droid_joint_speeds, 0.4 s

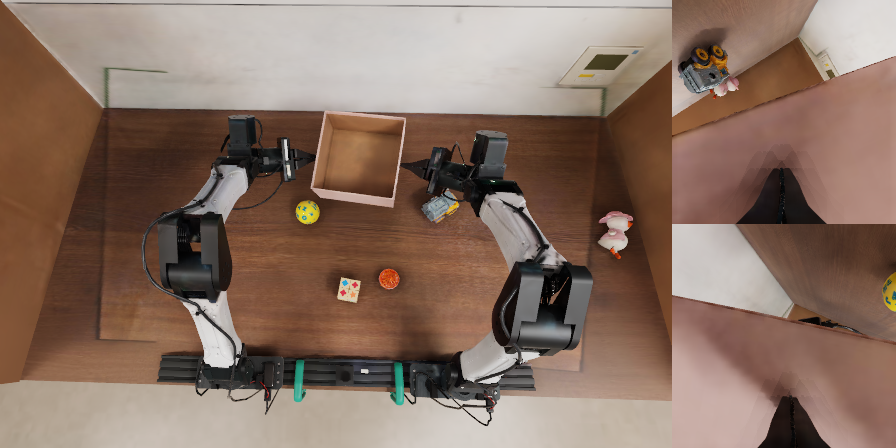R joints -1 107 75 -12 -57 112, 462 -124 201, 42 83 -38, -86 24 -44, 0. L joints -1 125 89 -10 70 -103, 495 84 176, 23 -94 -25, 84 7 53, 0. Camera 66 16 903, 33 2 -94, 3 -100 -1

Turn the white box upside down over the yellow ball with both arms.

[0.01, 0.12, 0.15, -0.01, -0.12, -0.05, 1.00, 0.04, -0.04, -0.11, 0.31, 0.08, -0.21, 1.00]
